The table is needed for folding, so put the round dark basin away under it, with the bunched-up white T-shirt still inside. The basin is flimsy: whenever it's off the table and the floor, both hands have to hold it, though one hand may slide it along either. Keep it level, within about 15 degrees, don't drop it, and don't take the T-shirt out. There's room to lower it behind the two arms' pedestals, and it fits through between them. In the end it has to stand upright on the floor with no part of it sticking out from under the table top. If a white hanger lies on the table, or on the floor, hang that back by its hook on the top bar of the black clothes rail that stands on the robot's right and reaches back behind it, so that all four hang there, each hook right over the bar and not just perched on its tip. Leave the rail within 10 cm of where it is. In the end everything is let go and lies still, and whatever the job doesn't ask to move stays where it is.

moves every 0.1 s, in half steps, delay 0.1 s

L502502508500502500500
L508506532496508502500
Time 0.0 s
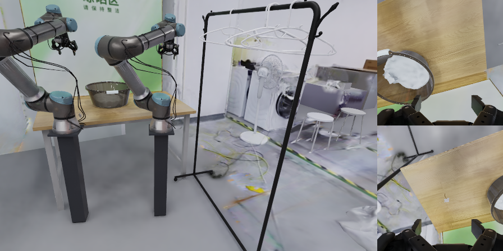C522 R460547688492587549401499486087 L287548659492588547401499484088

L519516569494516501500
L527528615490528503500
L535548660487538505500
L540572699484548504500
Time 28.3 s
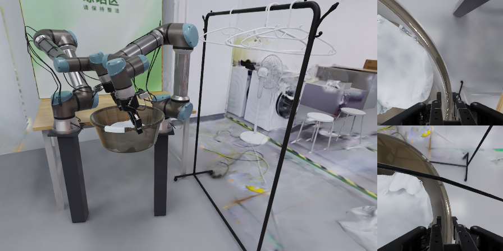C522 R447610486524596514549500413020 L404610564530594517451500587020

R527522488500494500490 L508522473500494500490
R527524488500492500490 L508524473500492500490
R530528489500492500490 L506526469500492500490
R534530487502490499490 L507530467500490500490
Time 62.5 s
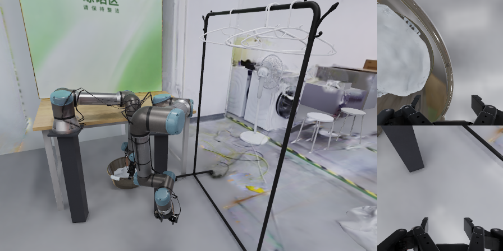C522 R481762503508593537598500478066 L385789646462592487531500405088

L513452495
L513456495
L509460491
L502464487
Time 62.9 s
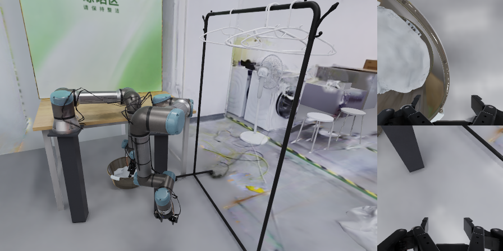C522 R481762503508593537598500478066 L387783646462592488531500405087

L498468483
L497472481
L497476481
L498478483
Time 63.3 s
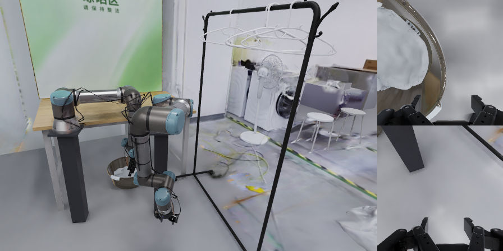C522 R481762503508593537598500478066 L387779644462592488531500405087

L499480485
L497482486
L498484488
L498486488
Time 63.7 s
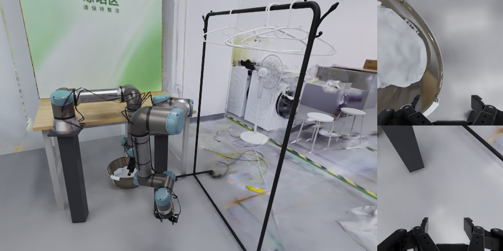C522 R481762503508593537598500478066 L386777642462592488531500405087

L499486489
L500488491
L500488491
L498490492
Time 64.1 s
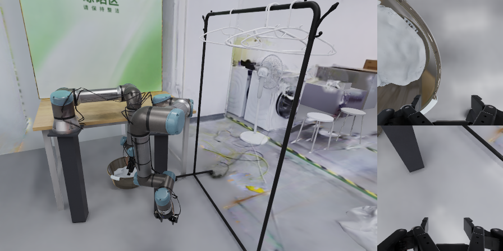C522 R481762503508593537598500478066 L386775641462592488531500405087

L499492494
L499492494
L499492494
L499492494
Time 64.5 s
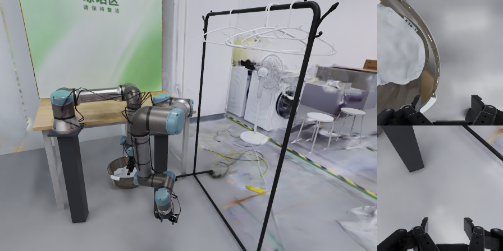C522 R481762503508593537598500478066 L386774640462592488531500405087

L501492493
L501492493
L502492495
L500494496
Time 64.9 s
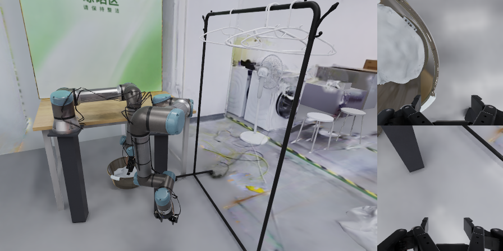C522 R481762503508593537598500478066 L386774639462592488531500405087

L500494496
L499494494
L500494496
L500496496
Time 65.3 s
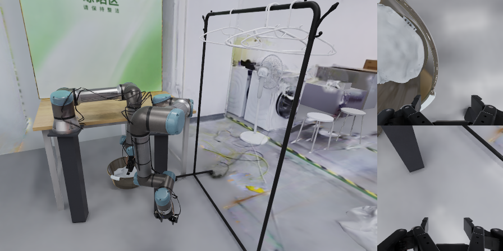C522 R481762503508593537598500478066 L385773639462592488531500405087

L501496497
hold
hold
hold
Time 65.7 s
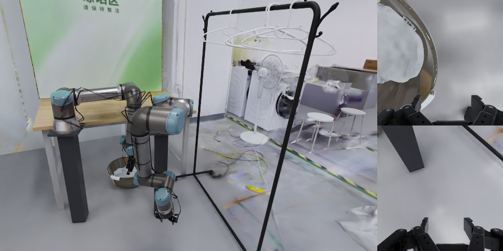C522 R481762503508593537598500478066 L385772639462592488531500405087

hold
hold
hold
hold
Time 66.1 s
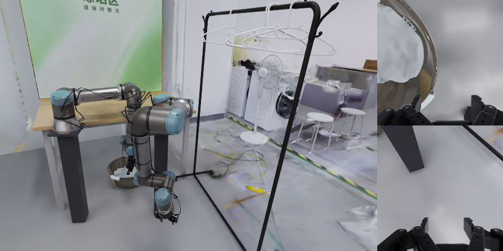C522 R481762503508593537598500478066 L385772639462592488531500405087

hold
hold
hold
hold
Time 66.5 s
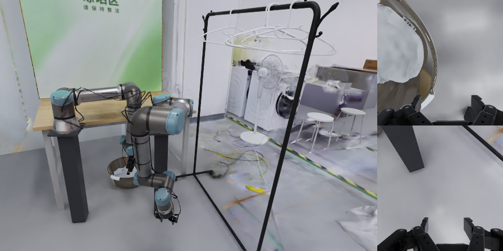C522 R481762503508593537598500478066 L385772638463592488531500405087

hold
hold
hold
hold
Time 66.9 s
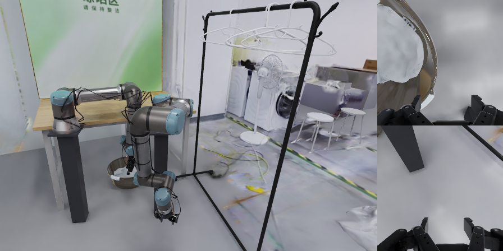C522 R481762503508593537598500478066 L385772638463592488531500405087

done
